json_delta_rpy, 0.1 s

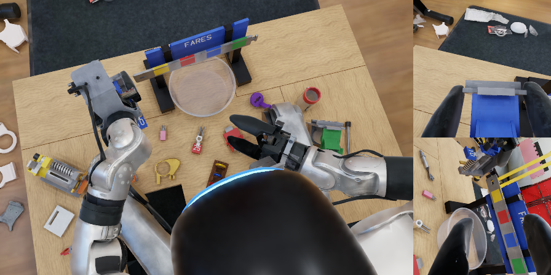R 231 -71 382, 76 61 -24, 49 -28 83, 45. L 406 119 368, 87 6 -48, 9 -100 3, 58. Camera 118 34 942, 21 -9 -97, -38 -92 0

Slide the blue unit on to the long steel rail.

{"right": {"grip": 0.53}, "left": {"position": {"x": 0.8, "y": -1.6, "z": -2.8}, "rotation": {"roll": 0.4, "pitch": 2.3, "yaw": -1.0}, "grip": 0.20}}
